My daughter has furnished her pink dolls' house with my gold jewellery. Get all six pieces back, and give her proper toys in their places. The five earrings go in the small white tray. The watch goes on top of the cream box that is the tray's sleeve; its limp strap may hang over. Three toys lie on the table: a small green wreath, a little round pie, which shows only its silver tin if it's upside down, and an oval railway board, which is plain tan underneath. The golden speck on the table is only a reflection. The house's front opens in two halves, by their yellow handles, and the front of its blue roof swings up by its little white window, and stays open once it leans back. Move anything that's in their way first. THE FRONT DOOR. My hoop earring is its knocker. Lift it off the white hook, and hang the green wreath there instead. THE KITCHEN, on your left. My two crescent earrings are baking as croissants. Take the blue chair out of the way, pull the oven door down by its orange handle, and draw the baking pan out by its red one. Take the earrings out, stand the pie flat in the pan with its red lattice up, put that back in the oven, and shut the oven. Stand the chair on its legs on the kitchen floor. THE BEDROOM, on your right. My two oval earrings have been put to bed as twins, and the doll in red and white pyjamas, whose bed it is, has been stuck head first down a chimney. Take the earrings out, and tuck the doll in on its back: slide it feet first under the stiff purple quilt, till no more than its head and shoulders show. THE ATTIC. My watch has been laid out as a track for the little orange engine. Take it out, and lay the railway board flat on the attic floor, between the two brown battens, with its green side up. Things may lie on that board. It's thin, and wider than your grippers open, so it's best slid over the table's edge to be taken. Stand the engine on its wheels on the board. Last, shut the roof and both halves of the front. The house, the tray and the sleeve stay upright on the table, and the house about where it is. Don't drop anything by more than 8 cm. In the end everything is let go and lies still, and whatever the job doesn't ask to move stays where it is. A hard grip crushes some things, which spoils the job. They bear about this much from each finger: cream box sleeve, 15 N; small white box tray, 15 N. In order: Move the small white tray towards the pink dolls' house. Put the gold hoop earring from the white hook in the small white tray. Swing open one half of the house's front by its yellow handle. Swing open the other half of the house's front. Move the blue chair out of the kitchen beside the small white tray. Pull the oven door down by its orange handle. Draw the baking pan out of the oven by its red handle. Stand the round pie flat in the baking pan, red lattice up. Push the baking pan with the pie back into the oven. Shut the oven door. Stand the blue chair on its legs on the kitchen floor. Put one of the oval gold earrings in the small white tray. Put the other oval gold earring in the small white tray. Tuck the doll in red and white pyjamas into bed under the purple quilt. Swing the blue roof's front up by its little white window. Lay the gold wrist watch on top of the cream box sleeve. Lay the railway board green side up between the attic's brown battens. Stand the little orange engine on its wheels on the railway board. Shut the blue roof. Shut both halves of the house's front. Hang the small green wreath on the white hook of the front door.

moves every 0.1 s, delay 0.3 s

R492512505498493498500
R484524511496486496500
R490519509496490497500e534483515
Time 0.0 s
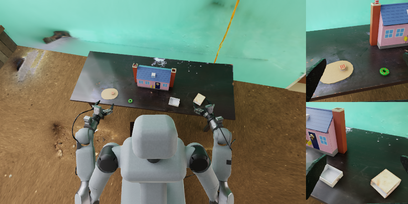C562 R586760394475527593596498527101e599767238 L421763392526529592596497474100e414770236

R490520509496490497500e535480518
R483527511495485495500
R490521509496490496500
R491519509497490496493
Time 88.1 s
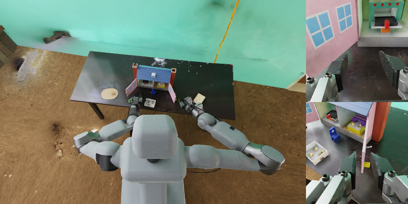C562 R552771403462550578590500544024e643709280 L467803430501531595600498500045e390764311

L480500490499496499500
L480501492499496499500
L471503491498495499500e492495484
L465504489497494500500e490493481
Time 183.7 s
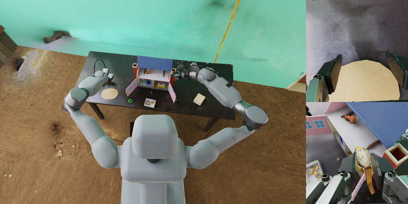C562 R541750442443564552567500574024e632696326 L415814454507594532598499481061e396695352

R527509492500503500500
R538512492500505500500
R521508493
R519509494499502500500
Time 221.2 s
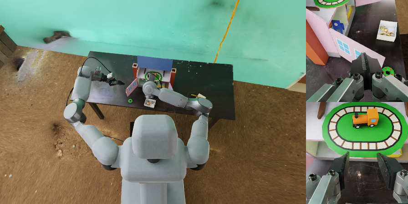C562 R501779443507579560599501487037e581735366 L446778438582557506507500400000e389727344

R502504511
R503501515e500476505
R502499514e500470506
R506496514
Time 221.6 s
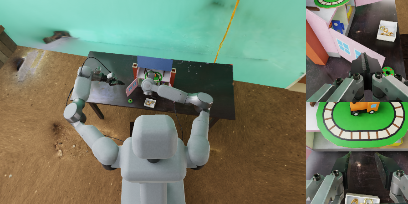C562 R501783445508582556599501485037e581725368 L446778438582557506507500400000e389727344

R504499510
R502500508e498483502
R502499508e498479503
R504497511
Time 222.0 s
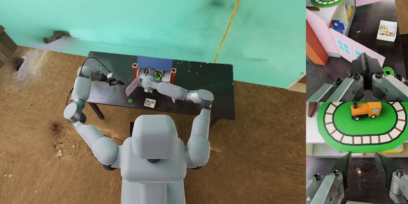C562 R502783449508582556599501485037e580719369 L446778438582557506507500400000e389727344

R503499507
R502499504
R501499504e498482502
R501499504e498483502
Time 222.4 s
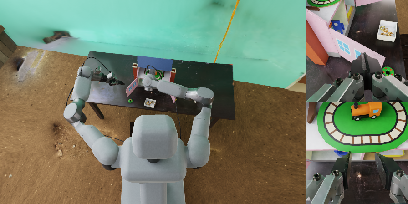C562 R503782451508582557599501485037e580715370 L446778438582557506507500400000e389727344

R503497504
R502499502
hold
hold
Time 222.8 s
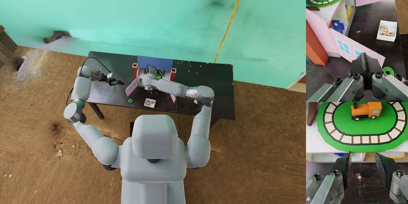C562 R503782452508582557599501485037e580711370 L446778438582557506507500400000e389727344

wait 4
R501484495500495498500
R501469490501489497500
R501465497502485497500
R500472503502482496500
R503475507503483496500e518476492
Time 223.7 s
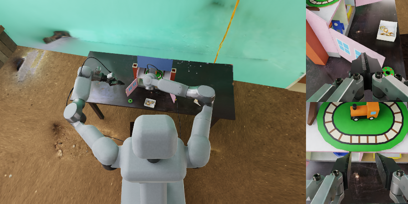C562 R504776451507582557600498492037e583708369 L446778438582557506507500400000e389727344

R504476508503483496500e518475491
R506475508503482495500
R506476508503483495500
R505476508503483495494
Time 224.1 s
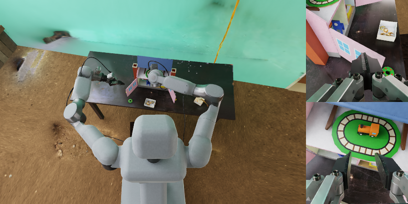C562 R504766453495580560598492518037e590700366 L446778438582557506507500400000e389727344

R504477508502483495494e509465488
R506477509502483496495e502442483
R510475512504483494500
R513476513504484493500
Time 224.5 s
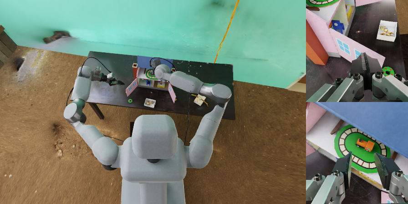C562 R505756456482579559587485546032e595688361 L446778438582557506507500400000e389727344

R510479511503484494500e492461485
R510478513503484494500
R510480514503484495500
R509482514502484496500
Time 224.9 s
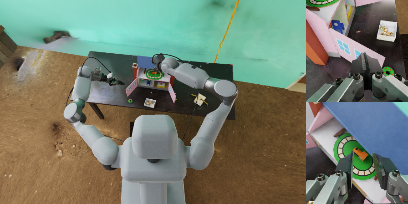C562 R507747459473578556571477566031e595672356 L446778438582557506507500400000e389727344

R509484515502484495500e485480495
R510485517503484495500e480480497
R513487519504484494500
R516493522503484495500
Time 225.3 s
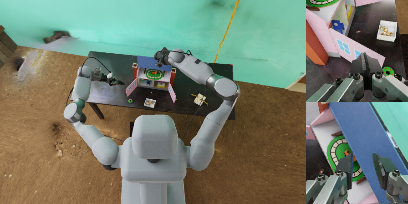C562 R509740464464579550550471582031e591666354 L446778438582557506507500400000e389727344

R514497524502484495500
R515506524502484495500
R513509522503486496500
R510509514501492498500
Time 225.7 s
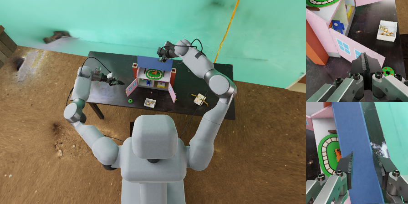C562 R514737471457580543525465590031e584665357 L446778438582557506507500400000e389727344

R504511505
R500513499
R499515496
R500514496e508507501
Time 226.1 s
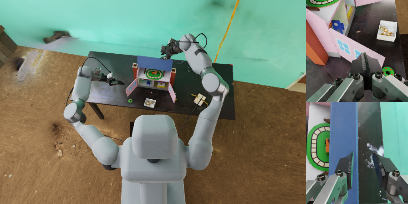C562 R518739475455580540515463592031e581670360 L446778438582557506507500400000e389727344

R499512497e507508501
R497510497
R496507497
R498508497
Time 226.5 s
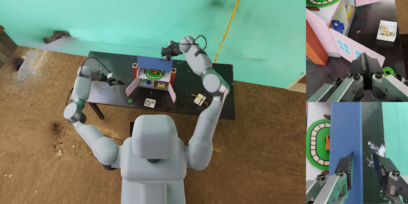C562 R518743475456580540514463592031e583671361 L446778438582557506507500400000e389727344

R498509497
R499507498
R498505498
R499503499
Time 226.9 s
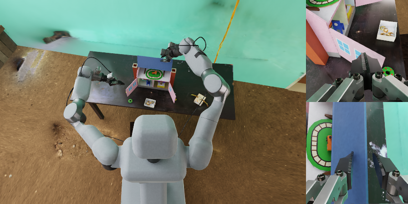C562 R518745474455580540514463592031e584672361 L446778438582557506507500400000e389727344

R499503499
R499502499
R499502499
R499502500
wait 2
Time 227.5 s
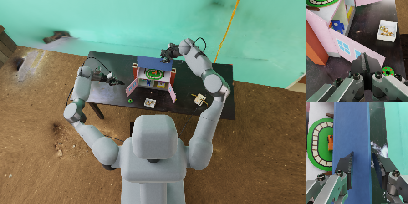C562 R518746473455580539514463592031e584672361 L446778438582557506507500400000e389727344

hold
hold
R498500492509499499500
R497500484517499498500
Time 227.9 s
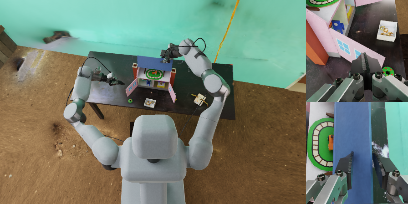C562 R518747474456579541514461591031e588671358 L446778438582557506507500400000e389727344

R496502475518499497500
R494505471517499497500
R494508471517498497500
R495510471516498497500e528505485
R496511473516499498500e525511490
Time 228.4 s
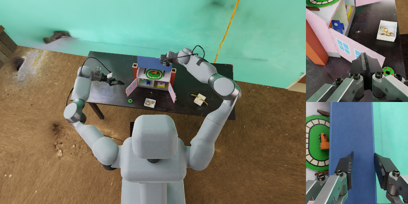C562 R517745470459568561513438577031e596668352 L446778438582557506507500400000e389727344

R493511473517499499500
R494515473517498497500
R496518473516498497500
R497520476516499498500
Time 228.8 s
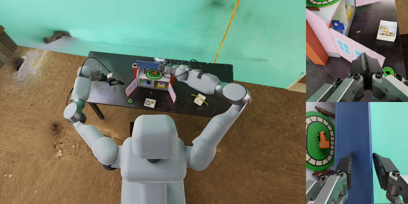C562 R516746462462550578510419557031e605669347 L446778438582557506507500400000e389727344

R498522478517500498500e504527511
R498525479516500497500e500531515
R498528481516500498500
R498530485517500498500
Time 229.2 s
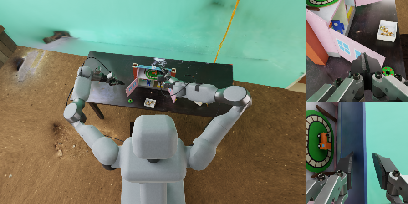C562 R514750454463528588505405532031e608677349 L446778438582557506507500400000e389727344

R499536486516500497500
R501539493511500498500
R502538500505500498500e484527515
R503530503503500499500e484518512
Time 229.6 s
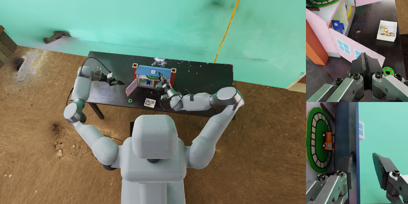C562 R513761448463504593501400504031e604692357 L446778438582557506507500400000e389727344

R502517502
R503515503
R502513505
R502513505
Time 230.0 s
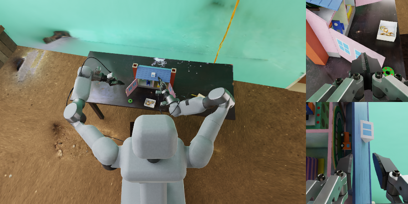C562 R513770448463500593500400500031e600700361 L446778438582557506507500400000e389727344

R502511504e489501506
R501507502e488497506
R501506501
R502505501
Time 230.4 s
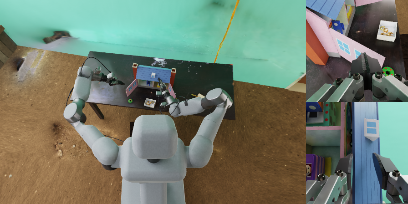C562 R514775449463500593500400500031e598703363 L446778438582557506507500400000e389727344

R502507500
R501509500
R501507500e491500504
R501504500e492497504
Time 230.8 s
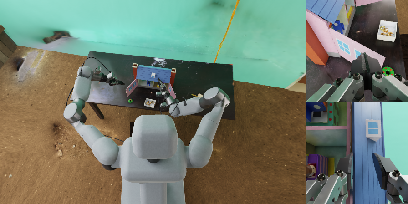C562 R514777450463500593500400500031e595703364 L446778438582557506507500400000e389727344

hold
R502499501
hold
hold
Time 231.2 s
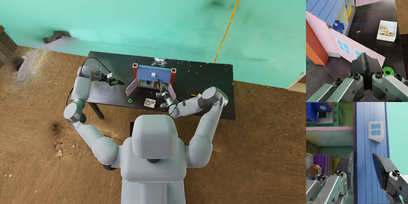C562 R514779449463500593500400500031e594703365 L446778438582557506507500400000e389727344

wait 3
R502500485497500501500 L503507500500494500500
R503501470494500503500 L507515500499489500500
R502501472494499503500 L507516495499492500500
R507501482490498504500 L510516496500492500500
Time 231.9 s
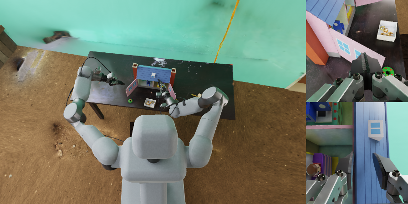C562 R514778448463501593500400501031e595702364 L446779439581557510511501401000e388727342

R514499489486498506500 L511518499500488500500
R518496491485499508493 L508514495499493500500
R517497492484498508493 L505505493
R517498493484498508493
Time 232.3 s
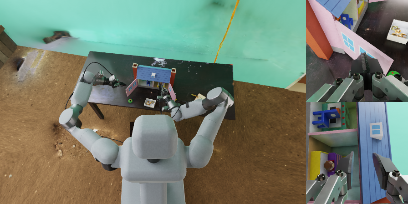C562 R517779439461512591508402516031e602697359 L449786439578558523528500404000e382729335

R519496494484499507500
R518497493484499507495
R518495494485498508500e529489469 Le499495500
R518497494485498508495e528494469 Le499495500
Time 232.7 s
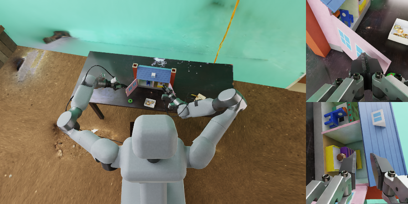C562 R524780435456529585519410540022e612688349 L450787438578558523528500404000e381730332

R520497496485499508500
R519496496485499508495
R520496497485499507500
R520496497485499507500
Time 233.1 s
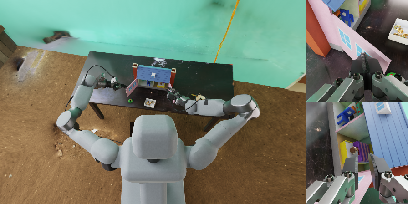C562 R530780431449542575528425560017e622683338 L450787438578558523528499404000e380729332

R520496498485499507500
R520497497485499507500e514507481
R521497497485499507500e513509484
R520496498485499508487
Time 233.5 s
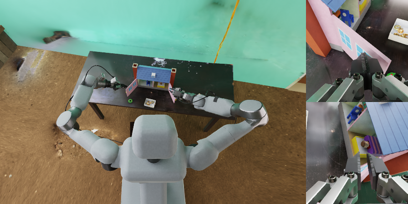C562 R537779428441552562534446577014e627682329 L450787438578558523528500404000e380729332

R520495499485499508487
R521496499485499507494
R521497499485499507500
R518503499485499507500
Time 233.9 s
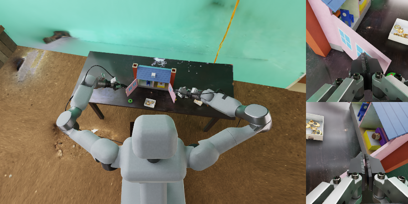C562 R545779424432558545537473589000e631684324 L450787438578558523528500404000e380729332

R517509498484499507500e498513510
R508513500491500504500e498513510
R502513505
R496511501
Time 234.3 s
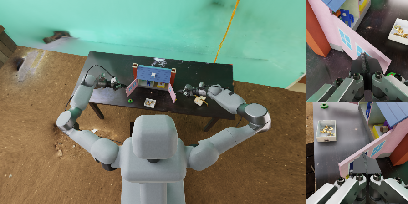C562 R550779421425558532536496593000e630686326 L450787438578558523528500404000e380729332

R496508502499500500500
R497508502
R497508501
R497508501
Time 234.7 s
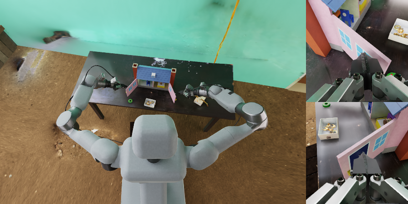C562 R550784422425558532537498593000e630688329 L450787438578558523528500404000e380729332

R497507501499499501500
R499504501
R500502501
hold
